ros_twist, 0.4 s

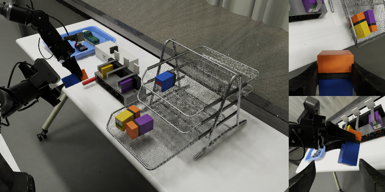R 240 -24 206, 81 52 -26, 26 -72 -64, 63. L 336 8 163, 26 -58 -77, -28 -81 51, 46. Camera 4 -789 704, 49 63 -61, 79 -61 1

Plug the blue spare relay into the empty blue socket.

right_twist: {linear: {x: 0.000, y: 0.000, z: 0.001}, angular: {x: 0.01, y: 0.01, z: 0.00}}
right_gripper: {position: 0.064}
left_twist: {linear: {x: -0.017, y: 0.012, z: 0.038}, angular: {x: -0.34, y: 0.25, z: 0.55}}
left_gripper: {position: 0.030}
